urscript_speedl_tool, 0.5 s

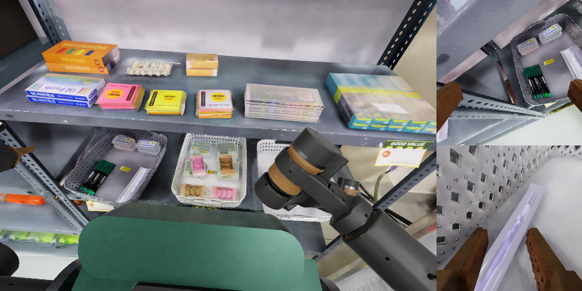R 221 679 460, -47 56 69, 83 0 56, 26. L -449 353 341, 6 61 79, 82 42 -39, 72. Camera 697, 3 72 69, 100 -4 0

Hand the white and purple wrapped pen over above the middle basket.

speedl(in_tool([-0.003, 0.020, -0.004, -0.09, 0.02, 0.05]), a=5) # right
rq_move(255) # right
speedl(in_tool([0.000, 0.000, 0.000, 0.00, 0.00, 0.00]), a=5) # left
rq_move(0) # left
